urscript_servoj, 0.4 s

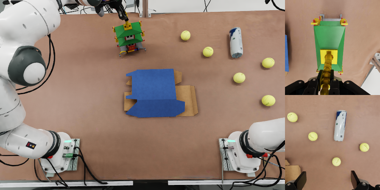R joints -3 1 0 -87 -1 88 -3, 557 -561 478, -1 -2 -100, -1 -100 2, 88. L joints -22 30 -9 -78 -11 121 -128, 656 121 308, 10 -33 -94, 97 23 2, 19. Camera -81 21 1039, 35 1 -94, 0 -100 -1
servoj([-0.0552, 0.0161, 0.0002, -1.5177, -0.0112, 1.5275, -0.0442]) # right
rq_move(2) # right
servoj([-0.3757, 0.5211, -0.1629, -1.3651, -0.1855, 2.1137, -2.2293]) # left
rq_move(202) # left

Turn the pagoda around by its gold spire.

rq_move(0) # right
servoj([-0.2610, 0.5020, -0.2361, -1.3079, -0.2222, 1.8843, -1.8085]) # left
rq_move(255) # left
